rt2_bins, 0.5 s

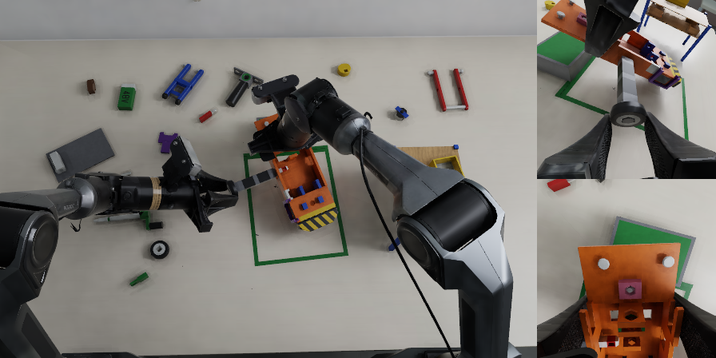R 415 -39 89, 24 13 -96, 38 -92 -3, 80. L 319 73 78, 20 -83 -52, -88 -38 27, 35. Camera 3 3 850, 41 -1 -91, -2 -100 0

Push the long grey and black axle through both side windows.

0 128 128 128 128 128 128 157 126 135 129 129 129 127 255
